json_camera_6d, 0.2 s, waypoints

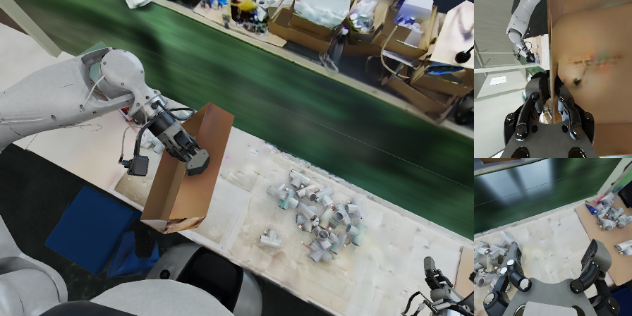R 561 312 646, 60 -34 73, 68 70 -23, 121. L -87 22 560, 59 75 30, -53 8 85, 6. Camera 916, 0 -30 -95
{"right": {"position": [0.561, 0.312, 0.646], "rotation": [0.431, -0.626, -0.650, 0.677, 0.700, -0.226], "gripper": 0.121}, "left": {"position": [-0.087, 0.022, 0.560], "rotation": [-0.613, 0.656, -0.441, -0.526, 0.077, 0.847], "gripper": 0.006}}

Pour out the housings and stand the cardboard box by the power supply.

{"right": {"position": [0.561, 0.313, 0.646], "rotation": [0.431, -0.626, -0.650, 0.677, 0.700, -0.225], "gripper": 0.121}, "left": {"position": [-0.116, 0.021, 0.569], "rotation": [-0.623, 0.629, -0.465, -0.576, 0.034, 0.817], "gripper": 0.000}}
